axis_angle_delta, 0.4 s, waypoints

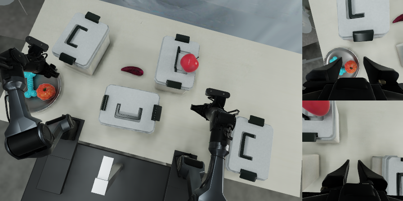R 238 -283 189, 37 -5 -93, 2 -100 6, 22. L 204 399 189, 31 4 -95, -16 -98 -10, 60. Camera 3 -49 981, 24 0 -97, 29 -95 7

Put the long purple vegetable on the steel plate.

right position: -3.3 -11.6 0.3; rotation: -0.98 0.01 0.19 5.9; gripper: 2.2
left position: 6.0 -11.6 1.0; rotation: 0.09 0.03 -1.00 28.4; gripper: 6.0
